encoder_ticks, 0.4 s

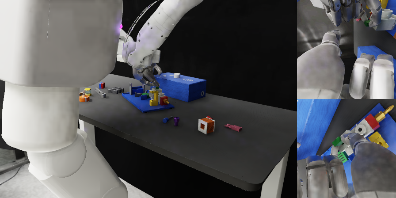R joints 98 -15 -51 103 -139 30 -35, 412 -41 81, 71 -37 -60, -42 -90 6, 17, tips -39 -87 193, -37 -111 193, -19 -80 97, 0 -82 92, 20 -87 81. L joints 84 -28 -27 55 -27 32 15, 460 27 138, -55 -80 -24, 65 -22 -73, 69, tips -52 62 200, -51 143 200, -17 78 100, 1 80 93, 21 82 84. Camera -416 -699 347, 73 62 -30, 65 -76 0
3166,1875,1469,3225,469,2392,1652,17,-39,-87,193,-37,-111,193,-19,-80,97,0,-82,92,20,-87,81,3005,1734,1737,2674,1736,2412,2217,69,-52,62,200,-51,143,200,-17,78,100,1,80,93,21,82,84

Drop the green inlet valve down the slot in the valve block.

3155,1879,1466,3214,467,2389,1649,0,-39,-86,193,-37,-111,193,-19,-80,96,0,-82,92,20,-88,81,3005,1734,1737,2674,1736,2412,2217,71,-52,63,200,-51,142,200,-17,78,100,1,80,93,21,82,84
